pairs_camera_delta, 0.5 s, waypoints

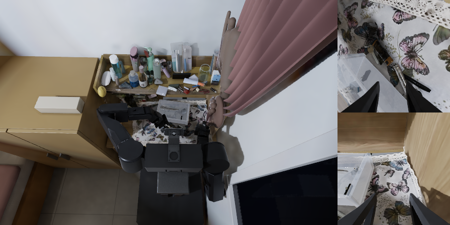R 241 81 1269, 11 -66 75, 99 11 -5, 45. L -13 99 1314, 56 43 71, -78 56 28, 37. Camera 1303, 1 -46 -89

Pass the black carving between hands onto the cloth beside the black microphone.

R: position x=-110 y=+72 z=+42 rotation rx=-22.9 ry=-10.3 rz=+0.4 grip=+1 | L: position x=+3 y=-2 z=-8 rotation rx=+0.9 ry=+0.9 rz=+0.6 grip=+1
